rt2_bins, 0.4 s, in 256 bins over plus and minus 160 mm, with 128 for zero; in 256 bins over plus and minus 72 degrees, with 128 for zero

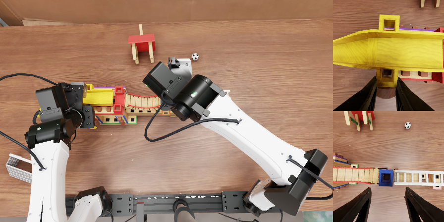R 306 -5 240, 50 0 -87, 1 -100 0, 46. L 288 290 165, 53 -3 -85, -2 -100 2, 26. Camera 27 32 872, 34 0 -94, -2 -100 -1

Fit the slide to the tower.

0 128 128 128 128 128 128 122 128 128 128 128 128 128 255
